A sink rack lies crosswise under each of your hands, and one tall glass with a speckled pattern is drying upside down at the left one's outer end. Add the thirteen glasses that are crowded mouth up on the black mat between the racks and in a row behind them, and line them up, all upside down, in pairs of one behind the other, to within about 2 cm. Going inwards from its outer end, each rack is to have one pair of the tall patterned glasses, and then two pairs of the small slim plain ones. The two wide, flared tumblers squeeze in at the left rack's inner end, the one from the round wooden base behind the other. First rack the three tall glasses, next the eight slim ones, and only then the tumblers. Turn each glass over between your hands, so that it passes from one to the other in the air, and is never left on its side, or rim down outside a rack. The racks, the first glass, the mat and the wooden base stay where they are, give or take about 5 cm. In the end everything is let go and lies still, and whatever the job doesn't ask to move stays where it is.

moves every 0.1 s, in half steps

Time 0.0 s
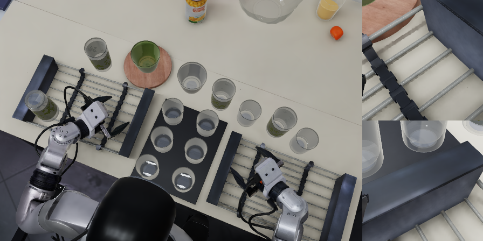C573 R538735297444541572578497562083e546717220 L456742332570544556557512419083e411721261

L500488500
L500478500
L495450509499498501500
L492428514497496500500
L479432535493488502500
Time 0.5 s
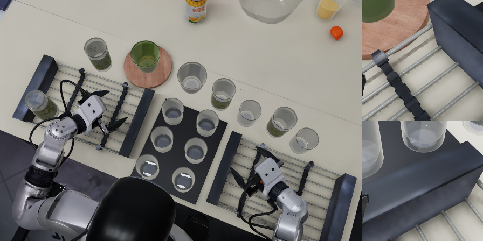C573 R538735297444541572578497562083e546717220 L455734334569545556557513419083e409718265

L466450551487480502500
L458464562486476503500
L451480567482474505500
L451490570479472505500
L451498570479472505500
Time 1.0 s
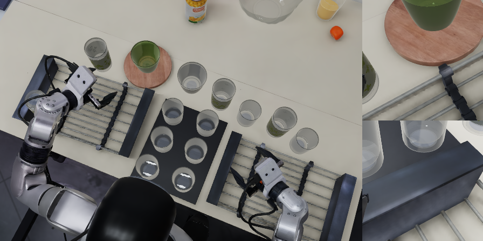C573 R538735297444541572578497562083e546717220 L448726346559552562568509427083e409713277

L456502568479472505500
L454502569479472505500
L456498568480474506500
L463504548485480505500
L467504538486480506500
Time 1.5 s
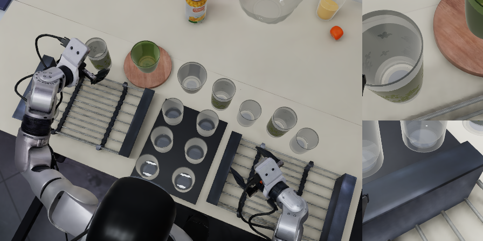C573 R538735297444541572578497562083e546717220 L441725361547561564580501440083e413705291

L476500535488482508500
L477492536489482506500
L474498531490484507500
L475498523492486506500
L479496519493488504500
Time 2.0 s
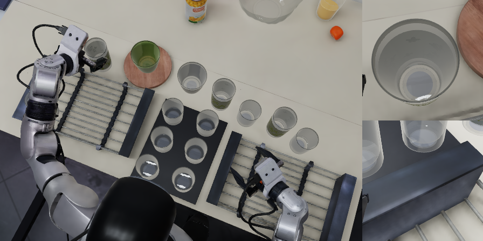C573 R538735297444541572578497562083e546717220 L439724368539567563585499448083e418700297

L484494518493488504500
L485492516495490506500
L486492517495490506500
L486494515496490504500
L489494512497492503500
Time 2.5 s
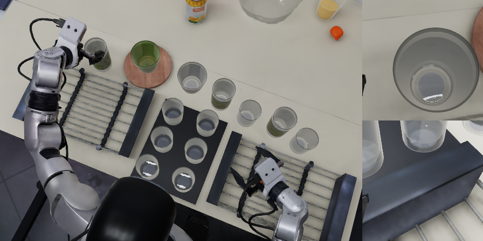C573 R538735297444541572578497562083e546717220 L437723371534570563588499453083e420697300

L493498504
L497496503
L499494501
L500492503
L500492503
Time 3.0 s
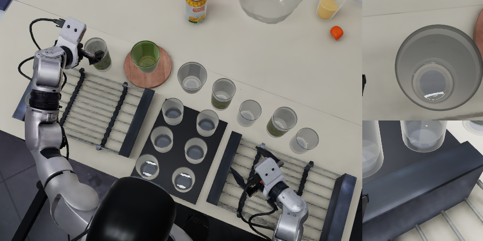C573 R538735297444541572578497562083e546717220 L436723371533571562589499454083e421696301

L499492504
L499496501
hold
hold
hold
R500488500 L503514506
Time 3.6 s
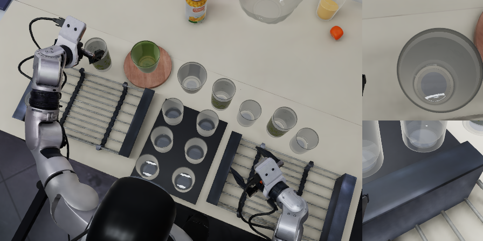C573 R538735297444541572578498562083e546717220 L437723371533571563589500454083e422697301

R500478500 L506528511
R500450500 L513552521
R499428501501500501500 L515568525
R499424501503500508500 L512564522
R497432503505500515500 L505548518
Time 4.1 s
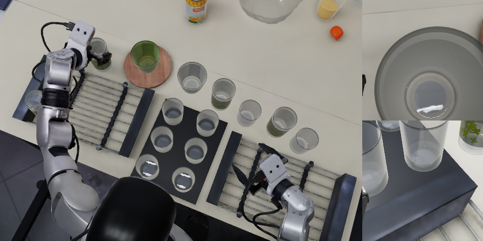C573 R538725298443539572578499562083e549714220 L439734375533571562589499455083e426700302

R497454503505500521500 L502530510
R497470503505500521500 L503518506
R499484504505500524500 L503508503
R500490506505500524500 L501508501
R502490507505500524491 L503504500500502500460
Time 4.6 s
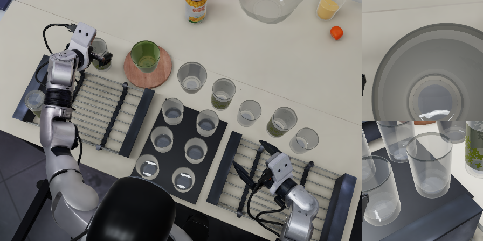C573 R537720298438528573578509562083e548715222 L439737376532571563589500455083e427701303

R499490507505500521491 L503506500500502500460
R497490509504500523495 L504498501500502500460
R495490509504500523500 L503492500500502500460
R496488510505500524500 L504468498500502500460
R495488509505500524500 L503442500501502499460
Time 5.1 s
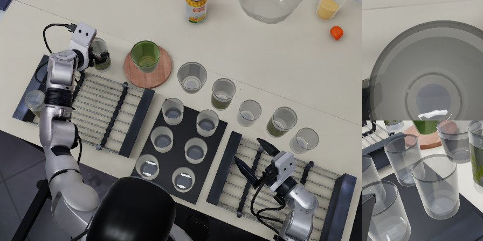C573 R537718300435514574575521562074e547717224 L439735376533571562589499454061e427700303

R495486509505498524500 L508418500505506489490
R493484510504498523500 L514410497505512477490
R496488507502498515500 L513438495502510480490
R495488506502498515500 L520448494503514473490
R493486507504500520500 L528456488503518467490
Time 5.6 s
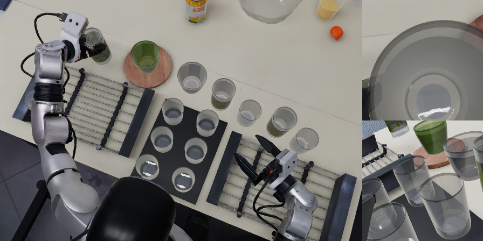C573 R536717302433505574572529563074e546719226 L440723375542567561586491450061e425694303

R490480510505500524500 L536450485507520460490
R492476512505500524500 L545450484510522454490
R492474512506500522500 L553452478510524454490
R492474512505498524500 L557448474511524453490
R490472510505498524500 L565446468511524453490
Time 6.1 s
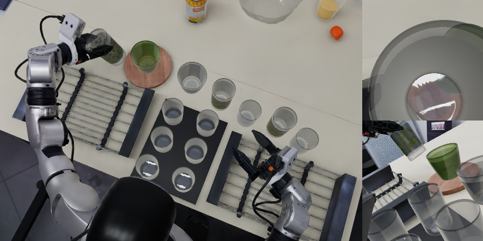C573 R534713304434491574567539564074e544721229 L448716371567551555573470439061e422696302

R490470510504498523500 L574440462510524452490
R489472509504500523500 L578438455508524453490
R489472509505498521500 L575438452510522454490
R490476505505498515500 L557448463509516464490
R490474505506498514500 L555446461510516466490
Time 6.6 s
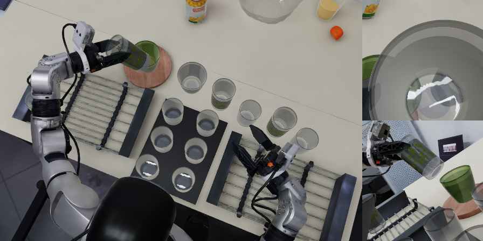C573 R533708306437479574560548564074e542723231 L463708362586525545552454428061e422705298

R489474506505498515500 L557448457509516464490
R487476505505498515500 L552454459506516467490
R487474505505498515500 L551452457507516466490
R487472505505498515500 L552452453509518464490
R489476503505496513500 L549460453507518469490
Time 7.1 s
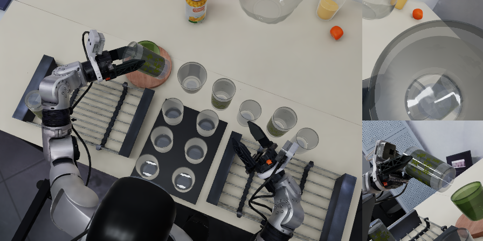C573 R532704308440470574554553565074e540725233 L475702353593505536533447422061e426712296

R487474502506496514500 L547456453507516469490
R487472505506496517500 L551456449507516466490
R487474505505498515500 L546462450505516469490
R486474503505498515500 L545462449507516469490
R485472502505496515500 L549462445507518466490
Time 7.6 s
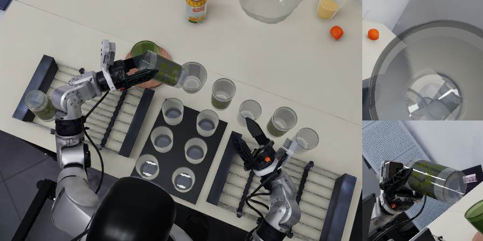C573 R531700309445462574548557566074e538726235 L485697344595486527515444419061e432719293

R486476503506496514500 L546466450506518467490
R486474503506496514500 L545462449509516467490
R485474505505496515500 L549462445507518466490
R485474502505496513500 L548468446506518470490
R485476502505496513500 L542468449506518470490
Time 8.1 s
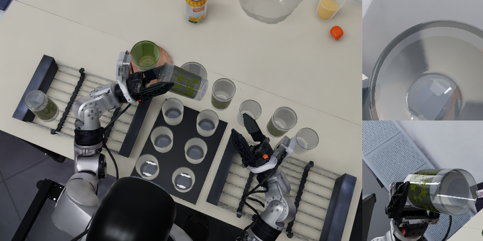C573 R530696310449455573542561567074e535728236 L494692335592465517495445416061e441725289

R485476502505496513500 L539470452506516473490
R485476502506496514500 L541472451506518470490
R486480500505496510500 L530476462506514479490
R489484500505496510500 L524480468505512480490
R489484500506496508500 L522484471505512480490
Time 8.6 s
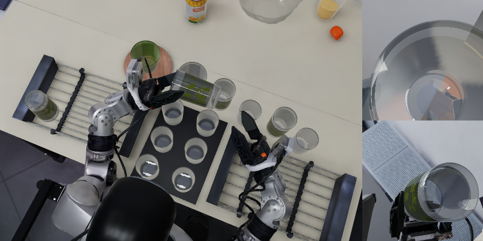C573 R529694311454449573537563568074e533729238 L500688329587451509481449416061e446728286

R486484500506496508500 L522484471504512479490
R489486500504496507500 L518488475504512481490
R487486499504496507500 L516490477502510483490
R487488499503496506500 L513490480502510486490
R487486499503496506500 L513490480502510486490
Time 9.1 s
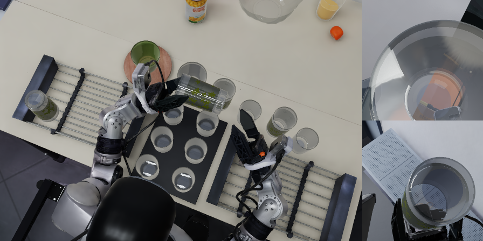C573 R529693311457446572533565569074e531730238 L503687326582442505472453417061e450728284

R487488499504496507500 L515490478504512484490
R487488499504496504500 L513488480502510486490
R487490499504496501500 L511488483504508490490
R489492498 L505490486503506494490
R489492498503494500500 L507490487503506494490
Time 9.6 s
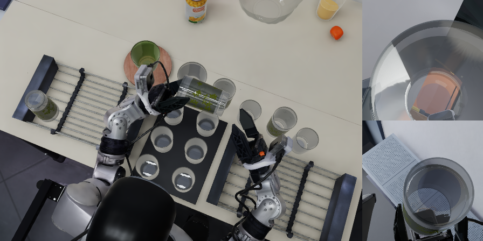C573 R529692311458444572532565569074e530730239 L504687325579439503468455417061e451729284

R489492498503494500500 L505490486503506494490
R490494499 L507490487503506494490
R493498499 L504492490501504496490
R494498500 L501494493
L498496496
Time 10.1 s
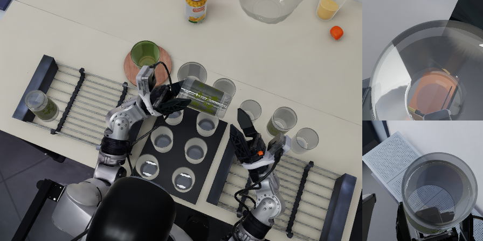C573 R527691311457444570530564570074e530730239 L505686323578437500465456417061e452729284

L500496497
hold
hold
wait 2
R488494510
R477488519
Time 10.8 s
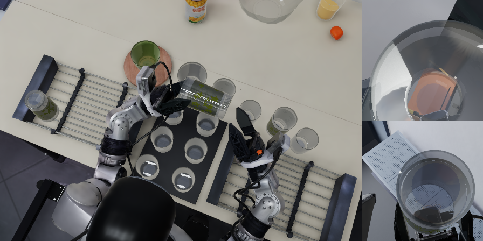C573 R526690312456443570530564571074e530730240 L505686323577437500465456417061e452729283

R461480532
R452478543
R457484537
R468490528
R484498515
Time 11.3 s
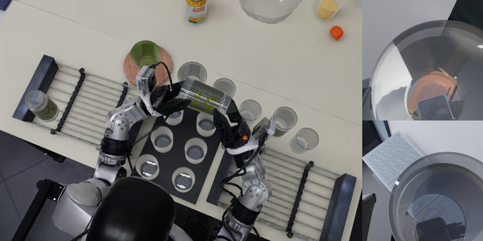C573 R518686318456443570529564571074e526730246 L505686323577437500465456417061e452729283

R492498509
R496500504500502500460
R497500503500502500460
R497502503500502500460
R499502501500500500460
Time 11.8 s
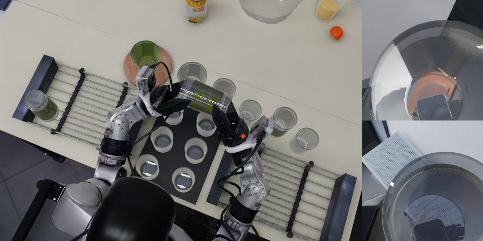C573 R517686319457443570530564570056e525730247 L505685323577436500464457417061e452729283

R503502500499500499460 L496506502499500501522
R507502498499502499460 L490508502500500503522
R522510491492502488490 L476516505502498510519
R539514482489504479490 L465524505504496520500
R557524471483506471490 L463526507507494531500
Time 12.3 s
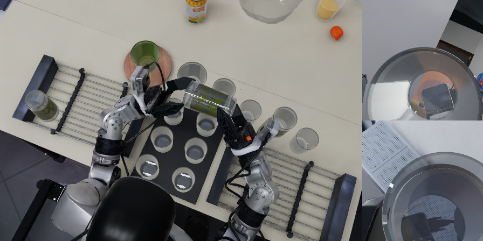C573 R521689318453453574538565566056e531728244 L501688323582442500469456416081e448729284

R564528467482506469490 L468524505507492537500
R550518476487504479490 L479516505504494528500
R551520474489504482490 L490512505504492525500
R558528473488504481490 L499508507504492528500
R564532472487506479490 L500508506505492530500
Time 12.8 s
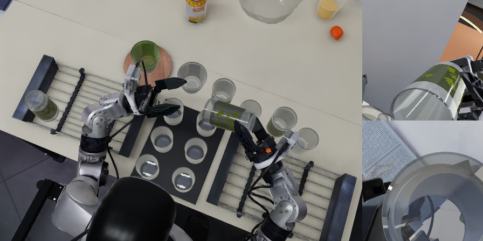C573 R532696312447473580553563556056e541724237 L499691324592461502483455412081e441727286

R566534474487508479490 L504508507505492530500
R568534471486508476490 L509510508507490531500
R568532471488508475490 L507510510505490530500
R570530469488508475490 L510516510505492532500
R574532468486510474490 L513520512505492532500
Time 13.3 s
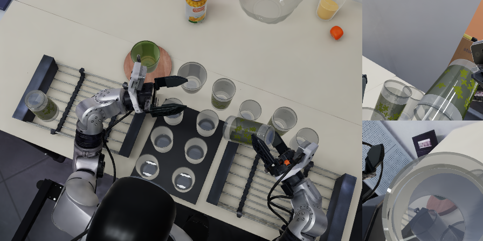C573 R544705306446493584566559547056e548717230 L501692325598481505497458409081e439724291

R571528471488510475490 L513520512505492530500
R571526471488510475490 L516528518504490531500
R574526468486508474490 L519534523505488535500
R570522469488510475490 L515532525505488532500
R571520468488510472490 L517538529504486534500
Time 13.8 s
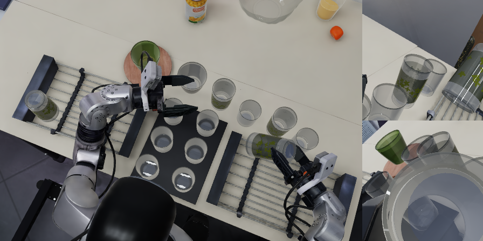C573 R557713300450514585578550538056e553709225 L507696326600502508508463407081e440719296

R574520465486510471490 L518542533505486535500
R571514468488508472490 L515538531505488532500
R572514466488508472490 L515544533507486534500
R578516463486510468490 L520548538507486537500
R570508469489510471490 L515542536507486531500
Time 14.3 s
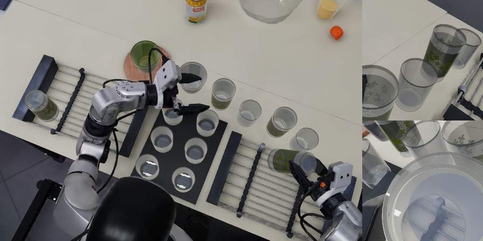C573 R570719293458534584588537529056e555703223 L513703329596524513520472406081e444715300

R568506468488510469490 L515550539505484535500
R571506465485510467490 L520556543507482539500
R571502465482510461490 L526558546509484544500e526464522
R560498471482510464490 L521558545508484541500e526464519
R547492479488508469490 L513546539507486531500
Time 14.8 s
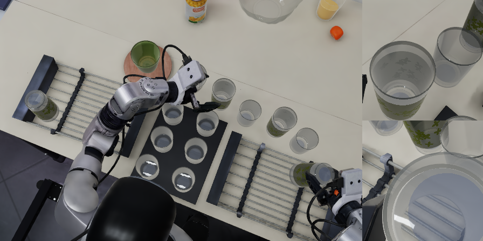C573 R581723287471554579596520522056e556698223 L519714335585548521532485406081e449709303

R540492483489508473490 L510534534507488525500
R532488486492506476490 L507526531506488522500
R528486488492508479490 L505520530506488520500
R524486492495506482490 L501516528505488515500
R524482495497506483490 L498514528505490515500
